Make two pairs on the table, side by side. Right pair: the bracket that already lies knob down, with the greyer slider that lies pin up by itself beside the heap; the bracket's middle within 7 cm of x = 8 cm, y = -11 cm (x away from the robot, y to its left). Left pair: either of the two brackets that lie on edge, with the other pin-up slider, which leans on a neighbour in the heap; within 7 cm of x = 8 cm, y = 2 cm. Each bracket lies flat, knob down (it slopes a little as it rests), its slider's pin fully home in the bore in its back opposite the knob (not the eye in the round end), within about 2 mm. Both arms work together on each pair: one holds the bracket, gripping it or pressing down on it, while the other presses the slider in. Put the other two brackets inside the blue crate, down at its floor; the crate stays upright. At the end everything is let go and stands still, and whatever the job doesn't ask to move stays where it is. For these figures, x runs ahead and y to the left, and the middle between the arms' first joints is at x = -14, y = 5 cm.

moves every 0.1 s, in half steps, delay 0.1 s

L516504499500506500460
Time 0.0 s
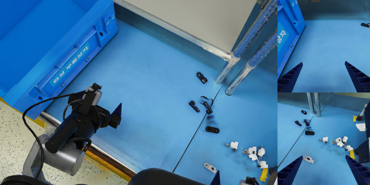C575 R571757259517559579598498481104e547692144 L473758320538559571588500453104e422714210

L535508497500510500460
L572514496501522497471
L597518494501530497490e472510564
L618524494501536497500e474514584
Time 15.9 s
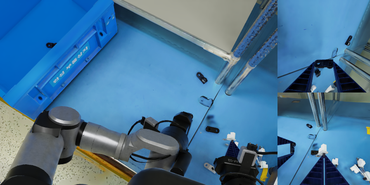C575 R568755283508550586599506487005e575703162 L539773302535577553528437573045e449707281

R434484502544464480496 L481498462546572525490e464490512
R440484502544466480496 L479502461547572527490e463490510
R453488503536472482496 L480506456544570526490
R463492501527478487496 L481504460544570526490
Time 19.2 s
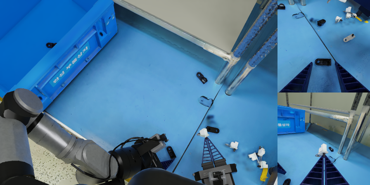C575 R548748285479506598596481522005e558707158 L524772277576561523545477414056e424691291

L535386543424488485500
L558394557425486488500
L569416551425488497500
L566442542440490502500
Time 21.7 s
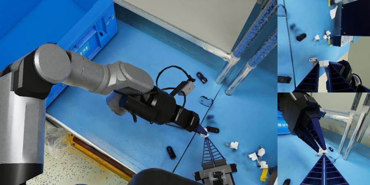C575 R549748285479506598596481522005e558707158 L548748288577560476553421471022e448658306

L498500501500500500479
hold
hold
hold
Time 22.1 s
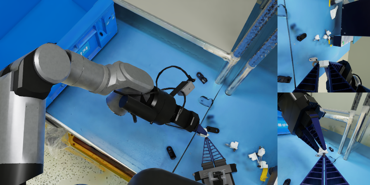C575 R548748285479506598596481522005e558707158 L548748288576560477553421471022e448658306

hold
R500500500500500500529
R500500500500500500529
R500500500500500500521
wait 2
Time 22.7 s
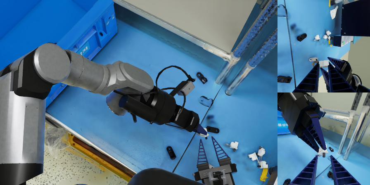C575 R548748285479506598596481522032e558706158 L548748288576560477553421471022e448658306

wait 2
R503500484
R507498470
R482532457481494500500 L489506493509504501490
R454562454466490500500 L479510488517506501490
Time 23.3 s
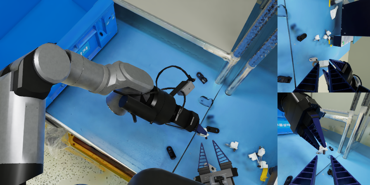C575 R548749281478508597596482523033e559705156 L548748288576561477553421469022e447658306

R426578459457486503500 L453520473538512500490
R416588466453484505500 L433530461558520503490
R425572476461484502500 L420544446561524506490
R439558480469486502500 L417552445564528509490
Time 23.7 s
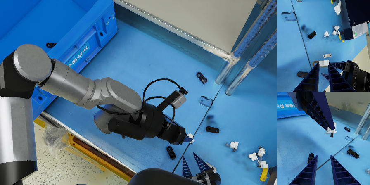C575 R537764274471534589594492533033e571701157 L538753285573567489551435443022e438661305

R458538488480490502500 L427552450550522511490
R474524491487494500500 L440546456537518511490
R490514495494498500500 L462534472523512507490e470552480
R497504497 L474522479512508505490e465548477
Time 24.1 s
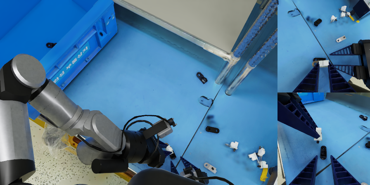C575 R528773271465548580591499540033e581703166 L523764277568573506540470413022e432671303

L492508494
hold
hold
hold
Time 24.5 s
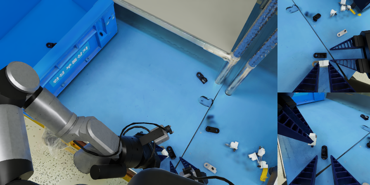C575 R527773271465548580591500541033e581703166 L521766275567574508539474412022e428676300

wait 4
R497510505
R497518509
R493528517500502500500
R491536518
R494528514
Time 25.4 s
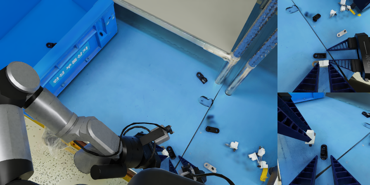C575 R527778273465549580592500540033e579705168 L521766275567574508539474412022e428676300

R499520509
R497508505
R497502503
R497498503
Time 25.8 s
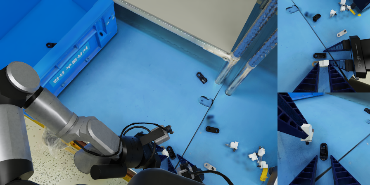C575 R526782274465549580592500540033e577708169 L521766275567574508539474412022e428676300

hold
hold
R499498503502500499467
R499500503500502500467
R500500500500502500481
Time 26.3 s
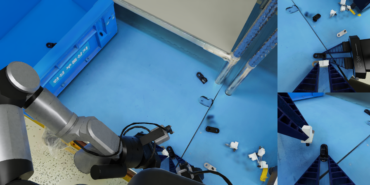C575 R526781275465548580592500540019e576708169 L521766275567574508539474412022e428676300

R499500498500500500483
R499500498500500500483
R500500500500500500483
L494516500499502503490
L489534499499504504490
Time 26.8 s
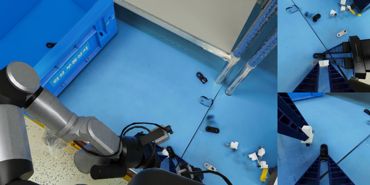C575 R526781275466548581592500539018e576708169 L521766275567574508539474412022e428676300

L496540499e491532486
L508534498e492540482
L510516499
L503504501
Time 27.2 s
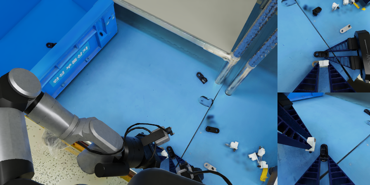C575 R526781275466548581592500539018e576708169 L521773275566575506538474411022e427681298

hold
hold
L513502506499502503490
L526504510498502507490
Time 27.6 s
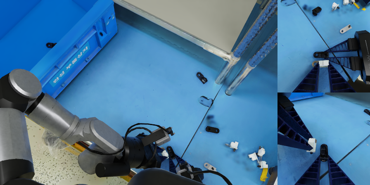C575 R526781275466548581592500539018e576708169 L521773275565575506538474411022e428682298

L531502513500502506490
L525502513500502506490e529498505
L513506506e510508497
L509504501
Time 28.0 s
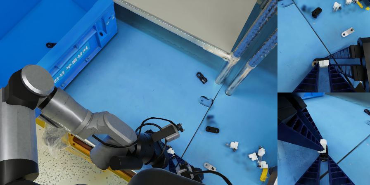C575 R526781275466548581592500539018e576708169 L526774277562578504539474411022e435680300

L501508497
L502506499
hold
Le489514491
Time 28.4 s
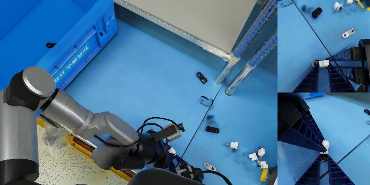C575 R526781275466548581592500539018e576708169 L527775277562579504539474412022e435682299

L501502497e487516492
hold
L500504500
L500504500
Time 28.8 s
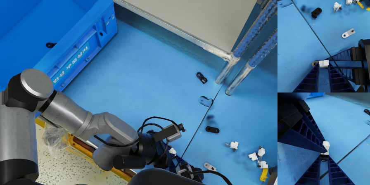C575 R526781275466548581592500539018e576708169 L527776277562578504539474411022e434684298

L499504498
L501506497
L499504498
L499502498e489512493
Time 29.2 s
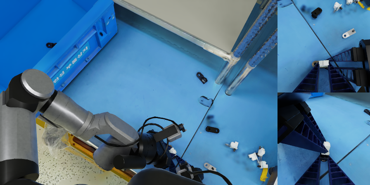C575 R526781275466548581592500539018e576708169 L528776277562578504539474411022e434684298

Le489512493
hold
hold
hold
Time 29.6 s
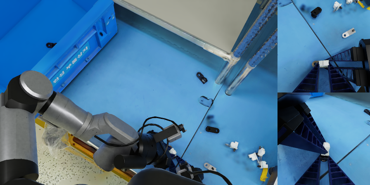C575 R526781275466548581592500539018e576708169 L528776277562578504539474411022e434685298

hold
L499502498
L497504499
L499506498501500496490
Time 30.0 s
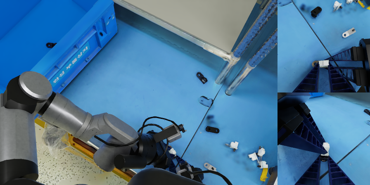C575 R526781275466548581592500539018e576708169 L527776277562578504539474411022e433686297

L499508498504498492490
L497508497507494483490
L496504495509492476490
L494506496504494486490
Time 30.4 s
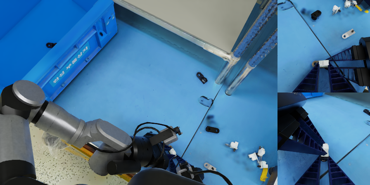C575 R526781275466548581592500539018e576708169 L528777277569572509537475411022e428691293

L495504497
hold
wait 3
L499502498498500501514
L499502498500500500513
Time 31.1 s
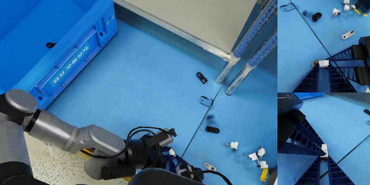C575 R526781275466548581592500539018e576708169 L527778276572569511538475411022e423694289

L500502500500500500511
hold
hold
hold
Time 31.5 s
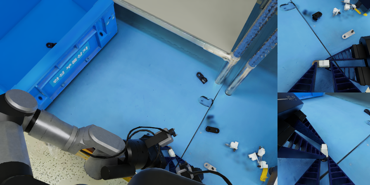C575 R526781275466548580592500539018e576708169 L527778276572569511538475411034e423694289

hold
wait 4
R502500499500500500515 L489488497500500500526
R502500499500500500515 L477478495500500500526
R505494490500500500512 L482462523506496498514
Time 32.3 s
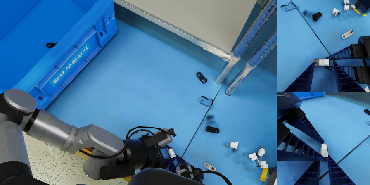C575 R526781275466548581592500539025e576708169 L526776276572569511538474411052e422694289

R510490478 L492450549510490497500
R523470467 L526448588517484493500
R536454461 L552454609520482491500
R554438472 L561468625523478493500
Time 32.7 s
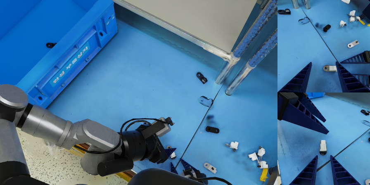C575 R530777270466549580592500539032e579703165 L527768289572566522545481413060e421691290

R564428484 L560480628523478493500e542534493
R557434494 L559502626523478493500e548548478
R544448494 L556520627521476493500
R530466495 L549536619519478494500
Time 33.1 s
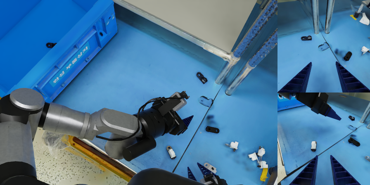C575 R541765266466548580592500539032e590691161 L540765314571556543557491418060e431697289

R518478498 L545542614519480494500
R506488500 L532544593514482498500
R502496499 L523536577512484498500e566536458
L513524553508490499500e546526466
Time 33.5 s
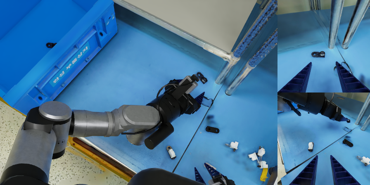C575 R545761266466548581592500539032e593687160 L551772334567546558566499425060e446705283

L502520533502492499500
L498508521
L498504507
hold
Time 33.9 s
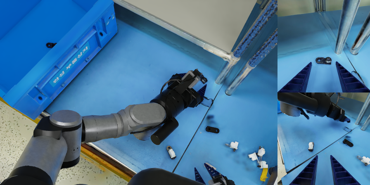C575 R545761265466548581592500539032e593687160 L552775340565545562569500428060e453708279

hold
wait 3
L509514508
L517528513502502499500
L516532518
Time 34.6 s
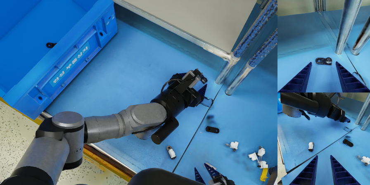C575 R545761265466548581592500539032e593687160 L554777341565544562569500427060e455709277

L509530520
L502516514
L498506507
L499500504
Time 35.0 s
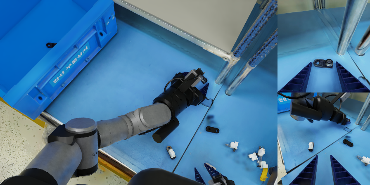C575 R545761265466548581592500539032e593687160 L555782343565544562569500427060e463709274

hold
hold
hold
R506504511491504499528 L500498500500500500460
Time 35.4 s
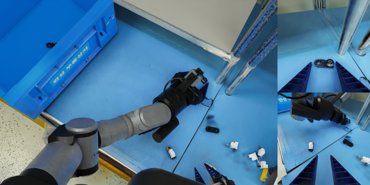C575 R545761265466548581592500539032e594687161 L555782344565544562569500428060e463709274

R511508520482510497528 L500498500500500500460
R516510543469518495516 L500500500500500500460
R523520558454524494500 L500500500501500502460
R526516574445526492500 L497486497500500500460
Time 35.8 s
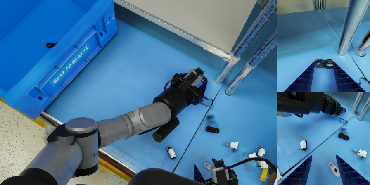C575 R549765270477565572596505527059e600689174 L555782344565544562569500428045e462709275

R530518581441530492500 L496470493
R534516586444532491500 L472444490495498504490e424478552
R538520585444532491500 L455422485491496505490e406460568
R533518571453528492500 L429412487484492509490
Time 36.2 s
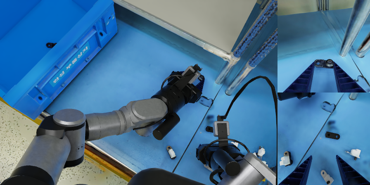C575 R556771284494592539600506501059e601697209 L550774344562547563571500430045e453706281

R530512560462522493500 L410420489476488512490
R519510534473514496500 L399418499477484514490
R514506525484510497500 L398420497477484514490e422434533
R505504509491504499500 L401416500477484514490e428434523
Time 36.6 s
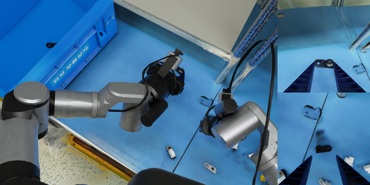C575 R561774295502599516599500486059e592697231 L529758344549563561580497439045e433691293

R499500504 L398418501476482512490
R496500499 L396416504479484513490
R496500499 L394420505477484514490
R496498499 L393420507479484513490
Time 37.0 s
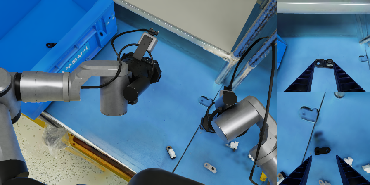C575 R562774295503599514599500484059e591697234 L506743344534577554588495452045e419676297

R496498499 L392422510479484513490
R496500499 L386432511479484513490e448442483
L383436516481484512490e450452476
L375450517482484510490
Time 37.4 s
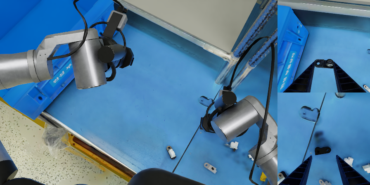C575 R562774295502599514599500485059e591697234 L485729346521587545592497462045e410662296

L374456519484486509490
L370468521483488507490
L369474523485490507490
L366486526487490504490
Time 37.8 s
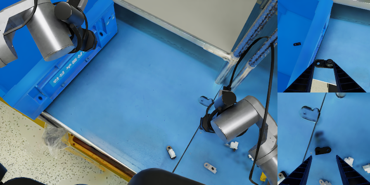C575 R561774295502599514599500485059e591697234 L456720350510594534596500472045e399651288

L368492526489492504490
L366504526490492503490
L370512527490492501490e485508486
L378538525490492501490e494526496
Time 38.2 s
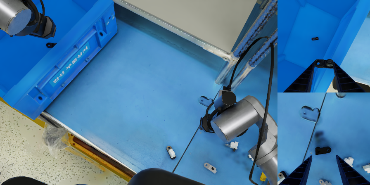C575 R561774295502599514599500485059e591697234 L428719356506596527597501476045e394647283

L390562523491492499490
L418596514494494500490
L442618508494496500490
L472634497
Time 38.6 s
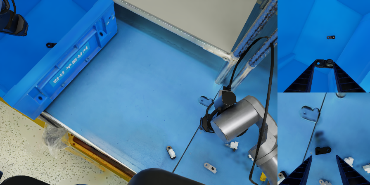C575 R561774295502599514599500485059e591697234 L408733361504597523598501480045e394655284

L486634496
Re506492504 L498632492
Re506492504 L498626494
R506498504 L498604494
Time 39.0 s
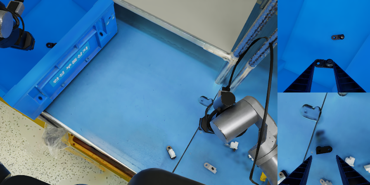C575 R561774295502599513599500485059e591697234 L405761362504597522598500480045e399669287

L498584494e538558507
L497554497
L503534497
L501512502
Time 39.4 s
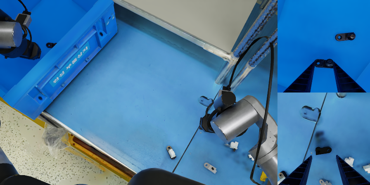C575 R561774295502599514599500485059e591696234 L404776361504598521598501481045e407680289

L505502503
L503498501
L504500499
L506500498
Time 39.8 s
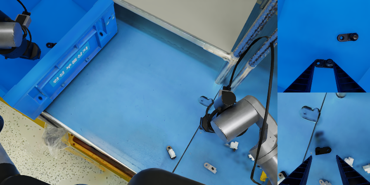C575 R561774295502599514599500485059e591696234 L404777361503598521598501481045e408680289

L506500500
hold
hold
hold
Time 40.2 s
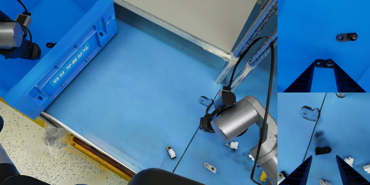C575 R561774295502599514599500485059e591696234 L404777361504598521598500481045e408680289

hold
R499508498
R499518498
R499534498
R496542499
R497534499
